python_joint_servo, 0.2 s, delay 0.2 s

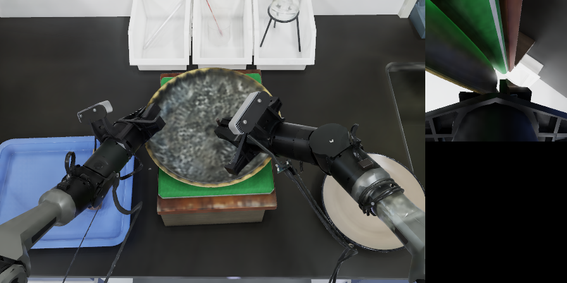R joints 24 97 -67 72 31 -89, 383 -12 218, 47 73 -50, -85 52 -4, 5. L joints -16 99 -47 15 -31 -52, 451 143 175, 88 -38 -29, 12 77 -62, 9. Camera -1 -1 869, 48 2 -88, 0 -100 -2
right.servo_j([0.410, 1.686, -1.178, 1.253, 0.535, -1.555])
right.gripper.move(0.005)
left.servo_j([-0.271, 1.729, -0.818, 0.257, -0.533, -0.911])
left.gripper.move(0.009)

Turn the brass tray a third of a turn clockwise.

right.gripper.move(0.000)
left.servo_j([-0.101, 1.854, -1.037, 0.924, -0.651, -1.408])
left.gripper.move(0.000)
